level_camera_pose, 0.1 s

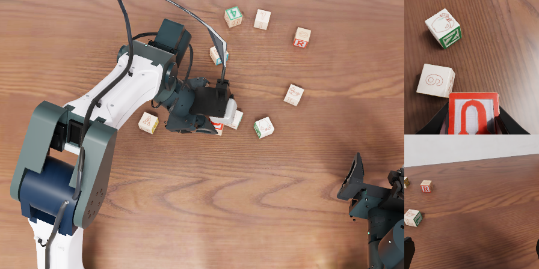R 322 732 195, 21 26 94, 98 2 -22, 95. L 39 829 306, 63 76 -17, -24 -1 -97, 29. Camera 894, 2 95 32, 100 -2 0
R581683299521526594598502478095 L510707327563576483476499403029

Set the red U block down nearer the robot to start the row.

L512703317564576490485500401008
